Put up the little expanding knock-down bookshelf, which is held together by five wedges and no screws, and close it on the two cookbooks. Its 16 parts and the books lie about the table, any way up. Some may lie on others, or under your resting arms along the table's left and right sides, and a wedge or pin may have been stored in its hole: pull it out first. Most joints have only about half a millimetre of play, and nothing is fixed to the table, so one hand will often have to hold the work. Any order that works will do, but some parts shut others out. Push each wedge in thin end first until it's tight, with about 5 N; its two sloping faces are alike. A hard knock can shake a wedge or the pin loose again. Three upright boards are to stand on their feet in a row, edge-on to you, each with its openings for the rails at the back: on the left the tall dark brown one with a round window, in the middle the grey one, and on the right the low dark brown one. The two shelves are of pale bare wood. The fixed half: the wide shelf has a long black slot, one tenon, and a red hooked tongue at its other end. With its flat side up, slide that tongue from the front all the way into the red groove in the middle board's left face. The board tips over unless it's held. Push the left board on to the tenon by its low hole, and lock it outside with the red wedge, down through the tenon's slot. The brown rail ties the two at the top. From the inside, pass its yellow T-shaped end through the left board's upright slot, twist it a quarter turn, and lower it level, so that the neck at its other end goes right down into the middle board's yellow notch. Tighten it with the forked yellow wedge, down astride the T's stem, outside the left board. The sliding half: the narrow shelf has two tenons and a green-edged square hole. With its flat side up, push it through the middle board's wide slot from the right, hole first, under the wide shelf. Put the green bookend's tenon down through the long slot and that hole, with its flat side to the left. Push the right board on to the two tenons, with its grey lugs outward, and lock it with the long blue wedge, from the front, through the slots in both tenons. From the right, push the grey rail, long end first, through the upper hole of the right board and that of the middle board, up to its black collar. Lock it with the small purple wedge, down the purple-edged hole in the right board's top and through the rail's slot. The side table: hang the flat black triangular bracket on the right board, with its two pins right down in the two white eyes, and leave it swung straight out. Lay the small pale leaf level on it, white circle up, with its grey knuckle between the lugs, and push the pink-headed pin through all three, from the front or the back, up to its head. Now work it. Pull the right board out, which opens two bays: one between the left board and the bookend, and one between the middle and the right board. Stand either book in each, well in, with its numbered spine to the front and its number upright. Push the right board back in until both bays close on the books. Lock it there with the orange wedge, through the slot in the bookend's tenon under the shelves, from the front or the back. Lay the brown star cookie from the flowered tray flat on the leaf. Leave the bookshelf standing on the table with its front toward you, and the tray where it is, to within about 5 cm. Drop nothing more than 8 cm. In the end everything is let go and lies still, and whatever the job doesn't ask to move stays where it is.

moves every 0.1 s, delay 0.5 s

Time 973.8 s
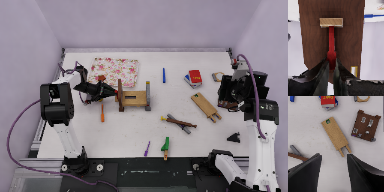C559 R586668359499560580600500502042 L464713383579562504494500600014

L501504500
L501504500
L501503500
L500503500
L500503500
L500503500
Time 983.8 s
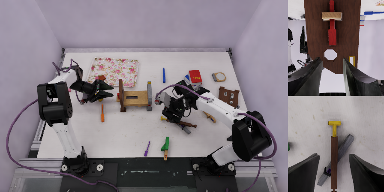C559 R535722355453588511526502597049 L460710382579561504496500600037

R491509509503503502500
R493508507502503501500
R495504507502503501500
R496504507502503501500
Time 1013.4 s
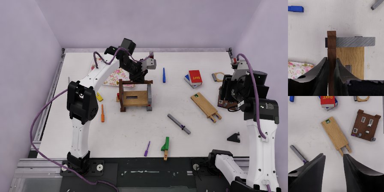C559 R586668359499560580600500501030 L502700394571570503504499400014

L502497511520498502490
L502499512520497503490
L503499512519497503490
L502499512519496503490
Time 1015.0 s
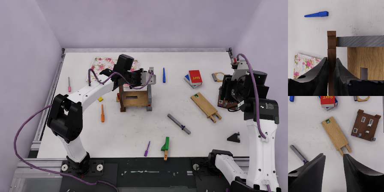C559 R586668359499560580600500501030 L502699392571561535503547412014

L502492512521495500490
L502491512521495500490
L502489512521495500490
L502488512521495499490
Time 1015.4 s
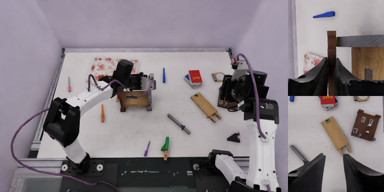C559 R586668359499561580600500501030 L502700392571556543502559419014

L502488512521495499490
L502487511522495499490
L502486511522495499490
L501485511522495498490
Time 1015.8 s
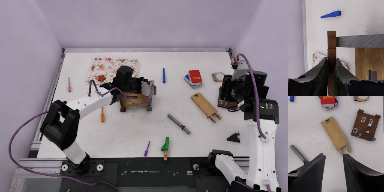C559 R586668359499561580600500501030 L502700392570550550502569428014

L501484511522495498490
L501483510522495497490
L500483510523495497490
L500483510523495497490
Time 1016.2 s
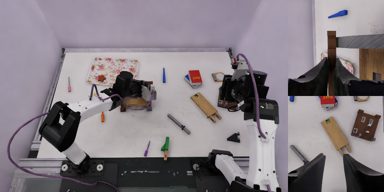C559 R586668359499561580600500501030 L502701391570544557501579438014

L500484510522494498490
L500486510522494498490
L500486510522494498490
L499486510523494498490
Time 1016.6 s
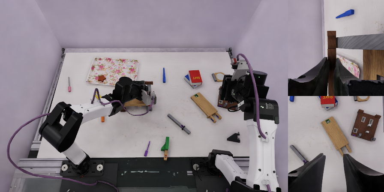C559 R586668359499561580600500501030 L502701391570536562500587450014

L499488509522494498490
L498490508521494498490
L498491507521494497490
L497494506519495497490
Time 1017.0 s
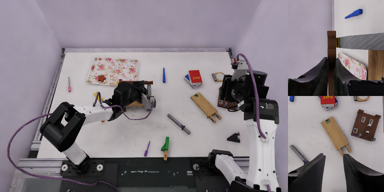C559 R586668359499561580600500501030 L502700391570526566500593463014

L497496505516495498490
L497498505513495498490
L497500504511495498490
L497503504510495499490
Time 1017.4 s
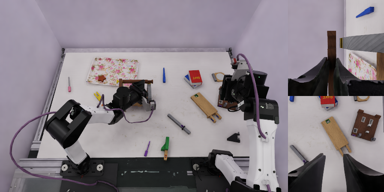C559 R586668359499561580600500501030 L503700392570516570500598478014

L497505504509495499490
L497504504507495499490
L497503503504495498490
L496503503502495498490
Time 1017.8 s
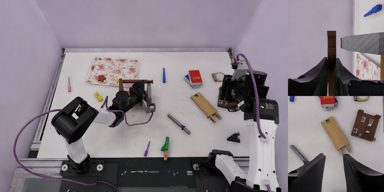C559 R586668359499561580600500501030 L503700392570507571499600490014

L497503503502495498490
L497503503502495498490
L497503503501495498490
L497503503501495498490
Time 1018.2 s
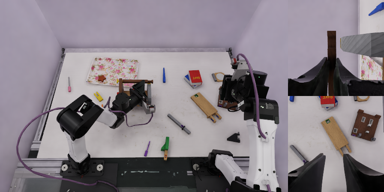C559 R586668359499561580600500501030 L503701392570503571498600498014

L497502502500496499490
L497501502
L498501501
hold
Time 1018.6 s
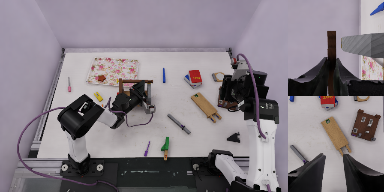C559 R586668359499561580600500501030 L503701392569501572499600499014

hold
hold
hold
hold
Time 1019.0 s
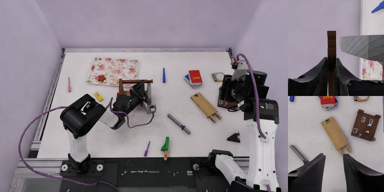C559 R586668359499561580600500501030 L502701393567500574499600500014

hold
hold
L500501499499501500490
L500501498
L500501498
L500501498
L500501498
L500501498
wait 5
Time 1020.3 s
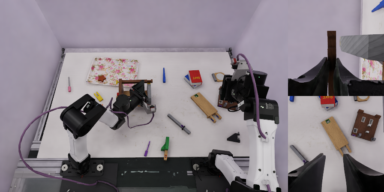C559 R586668359499561580600500501030 L502701393567500574499600500014

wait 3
L500499500500501499490
L499499500
L500500499
L501500499
L501500500
L501501500
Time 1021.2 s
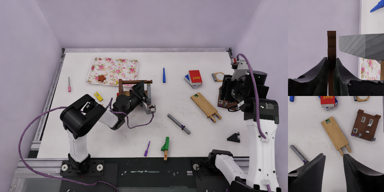C559 R586668359499561580600500501030 L502702392567501574500600499014

L501503500
L501504500
L501507500
L501511500
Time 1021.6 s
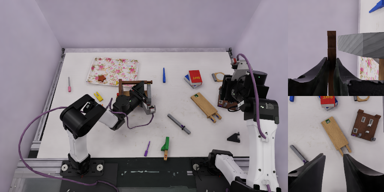C559 R586668359499561580600500501030 L502702392567501574500600499014

L501511501
L501511501
L501508501
L501508501
L501508501
L501508501
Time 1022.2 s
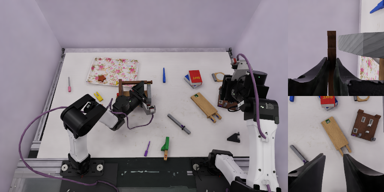C559 R586668359499561580600500501030 L502702392568500574501600499014

L501508501
L501508500
L500508500
L500508500
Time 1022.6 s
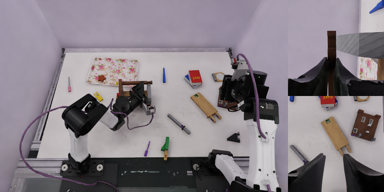C559 R586668359499561580600500501030 L502703392568499574501600500014

L500507500498500502490
L500507500498500502490
L500507500
L500507500
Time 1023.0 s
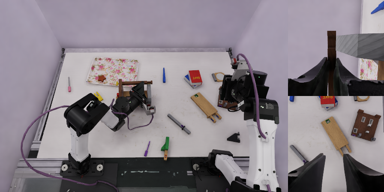C559 R586668359499561580600500501030 L502703392568497574503600501014

L500507500
L500507500
L500507500
L500507500
L500506500498500503490
L500505500497500504490
L500502500497500504490
L500497500497500504490
L500493500498500503490
L500488500
L500491501500500500490
L500494501
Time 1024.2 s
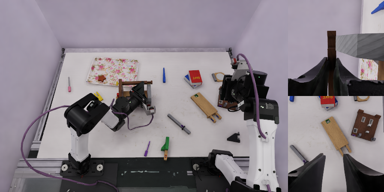C559 R586668359499561580600500501030 L502703392568497574502600502014

L500494501
L500494501
L500494501
L500494501
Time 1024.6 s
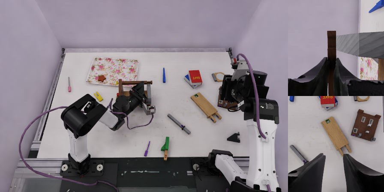C559 R586668359499561580600500501030 L502703392568501574499600499014

L500494501
L500494501
L500494501
L500495501
L500495501
L500495501
L500495501
L500495501
L500495501
L500495501
L500495501
L500495501
L500495501
L500495501
L500495501
L500495501
L500495501
L500495501
L499495501
L499495501
L499496501
L499496501
L500496501
L500496501
L500493500
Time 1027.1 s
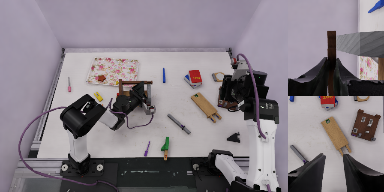C559 R586668359499561580600500501030 L502703392568502573499600499014

L499489500
L499492500502499499490
L499495500
L499496501503499499490
L499496501503499499490
L499496500503499499490
L499496500503499499490
L499496500503499499490
L499496500502499498490
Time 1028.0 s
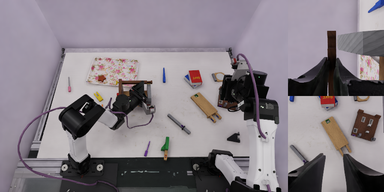C559 R586668359499561580600500501030 L502702392568503574498600498014

L500498500
hold
hold
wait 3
L500502500
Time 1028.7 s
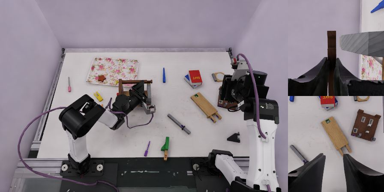C559 R586668359499561580600500501030 L502701392568500574500600500014

L500503500
L500503500
L500504499
L500505499
L500507499500500501490
L500509499
L500510499
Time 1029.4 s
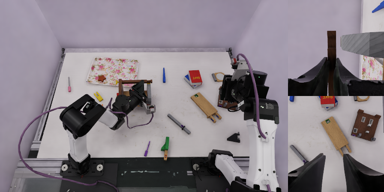C559 R586668359499561580600500501030 L502701392567499574500600501014

L500510498
L501509498
L501509497498502501490
L501509497497502501490
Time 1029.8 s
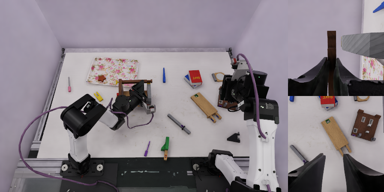C559 R586668359499561580600500501030 L502701392567498574501600502014

L501508497497501501490
L500507499
L500507499497499501490
L501507500497499501490
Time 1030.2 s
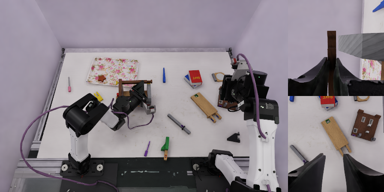C559 R586668359499561580600500501030 L502702392567498574501600502014

L501507500498499501490
L501507502498498501490
L501506501
L502505501498500501490
L502505500
L502505499498502501490
